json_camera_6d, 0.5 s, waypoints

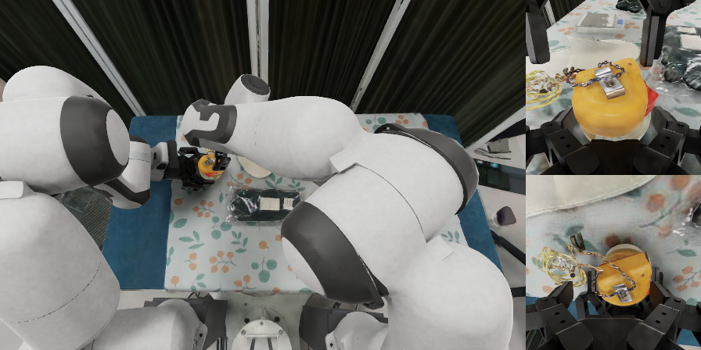R -153 -61 878, -42 42 80, 19 91 -37, 85. L -173 -17 923, 83 6 56, 20 90 -39, 85. Camera 859, 0 -40 -91
{"right": {"position": [-0.153, -0.061, 0.878], "rotation": [0.887, 0.002, 0.462, 0.193, 0.907, -0.374], "gripper": 0.085}, "left": {"position": [-0.173, -0.017, 0.923], "rotation": [0.521, -0.438, -0.733, 0.201, 0.897, -0.393], "gripper": 0.085}}

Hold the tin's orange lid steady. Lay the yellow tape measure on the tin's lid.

{"right": {"position": [-0.129, -0.069, 0.834], "rotation": [0.886, 0.009, 0.463, 0.197, 0.898, -0.394], "gripper": 0.085}, "left": {"position": [-0.232, -0.022, 0.883], "rotation": [0.520, -0.437, -0.734, 0.204, 0.898, -0.390], "gripper": 0.085}}
